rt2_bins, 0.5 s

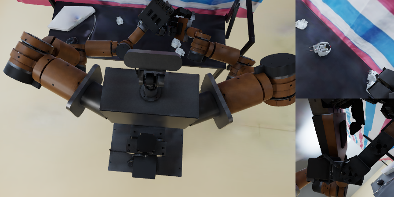R 512 -42 202, 14 91 39, -3 -39 92, 5, tips -96 -84 138, -80 -90 135, -52 -99 131, -37 -90 43, -19 -109 36. L 512 -51 233, 63 -18 -75, 75 -8 65, 13, tips -96 82 141, -82 95 139, -55 106 136, -36 90 44, -19 109 34. Camera -296 -2 1281, 27 1 -96, 8 -100 1

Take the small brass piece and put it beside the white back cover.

0 128 127 128 128 128 128 247 127 127 127 128 128 127 128 128 128 128 128 128 128 128 128 128 128 128 128 128 128 236 128 129 127 128 128 127 128 128 128 128 128 128 128 128 128
